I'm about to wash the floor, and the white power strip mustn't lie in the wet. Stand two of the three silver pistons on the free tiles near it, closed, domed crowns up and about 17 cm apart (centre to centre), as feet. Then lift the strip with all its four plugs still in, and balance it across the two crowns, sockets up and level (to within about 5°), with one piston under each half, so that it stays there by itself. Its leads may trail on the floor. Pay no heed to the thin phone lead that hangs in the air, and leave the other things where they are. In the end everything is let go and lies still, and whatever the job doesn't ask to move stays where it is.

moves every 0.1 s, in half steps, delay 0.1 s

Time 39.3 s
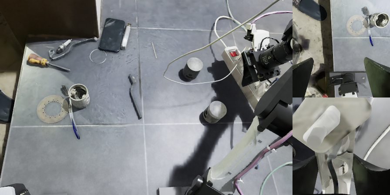C564 R600662344485597519594508534052 L422609314499589545600499506087

R437388498521500490490
R429416486516502493490
R422444474510504494490
R415460475507504495490
R442460483509504496490
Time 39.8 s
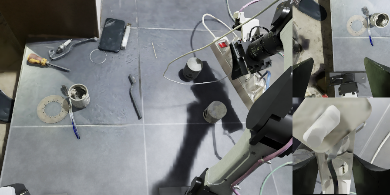C564 R584654343487597522593505536052 L422609314499589545600499506087

R448464484512504494490
R454468486513506495490
R449470482512504494490
R452468485511504496490
R471464491513504497490
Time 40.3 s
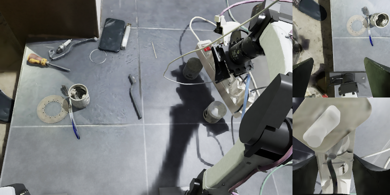C564 R573656341487597522593504536052 L422609314499589545600499506087

R481466492513504495490
R485470493513504495490
R481470492512502494490
R481470494511502496490
R484468496513502497490
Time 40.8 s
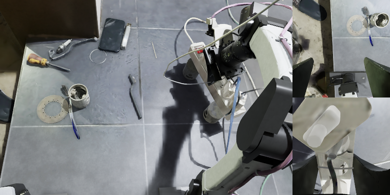C564 R569657339488597522593504536052 L422609314499589545600499506087

R487468495513502497490
R487468495513502497490
R487466495513502497490
R492464498513502497490
R497462497513502497490
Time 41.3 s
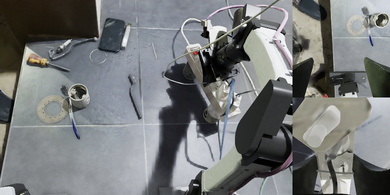C564 R566659339487597522594504535052 L422609314499589545600499506087

R500462500513500495490
R500462500513500495490
R500462500513500497490
R502462498513500497490
R502466500511500496490
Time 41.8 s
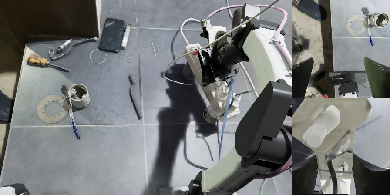C564 R566657339488596524594503535052 L422609314499589545600499506087

R502476500509500498490
R500490500
hold
hold
hold
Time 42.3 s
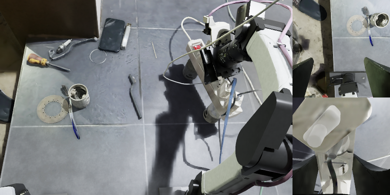C564 R566654339489596527594500535052 L422609314499589545600499506087

hold
R500506500
R500512500
R500516500
R500516498
R500518500
R500518498
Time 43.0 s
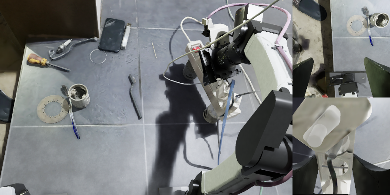C564 R566657339489595528594500535052 L422609314499589545600499506087

R500518498
R500520498
R500516500
R500516500
R500518500
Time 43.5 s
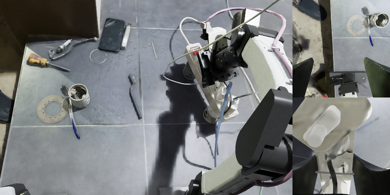C564 R566659339490595529594500535052 L422609314499589545600499506087

R500518498
R501518496
R500520498
R500522498
R499524496
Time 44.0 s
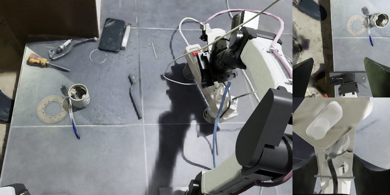C564 R566661339490595529594499535052 L422609314499589545600499506087

R499528496
R499530496494500501490
R499530496493500503490
R500500500500500500490
hold
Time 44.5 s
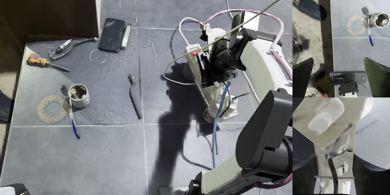C564 R566661339490595531594498535052 L422609314499589545600499506087

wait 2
R500504500
R500506500
R500506500500500500537
R500506500500500500537
R500508498498500500530
R499516494494500501500
